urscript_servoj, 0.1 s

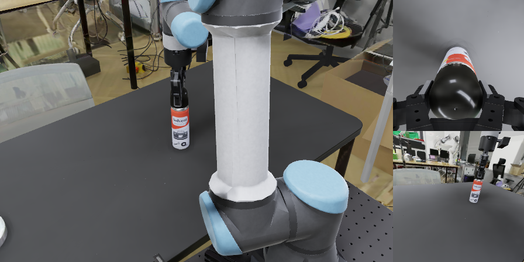R joints -200 -79 111 -123 -90 110, 529 -53 177, 0 0 -100, -76 65 0, 47. Camera -311 490 776, 66 -47 -59, -58 -81 0
servoj([-3.4983, -1.3712, 1.9431, -2.1450, -1.5670, 1.9207])
rq_move(113)

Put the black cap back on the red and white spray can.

servoj([-3.5019, -1.3648, 1.9527, -2.1563, -1.5664, 1.9190])
rq_move(231)
